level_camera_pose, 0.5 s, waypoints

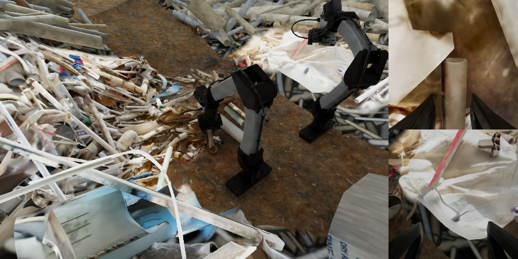R 585 552 1181, 9 71 70, 99 0 -13, 71. L 67 832 863, -3 98 18, 99 0 15, 40. Camera 859, 0 69 72, 100 0 0
R646638545509571570599500487071 L517708466497598518599500515040

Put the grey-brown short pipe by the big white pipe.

R646638545510572569599499487072 L517706465497599517599500515000
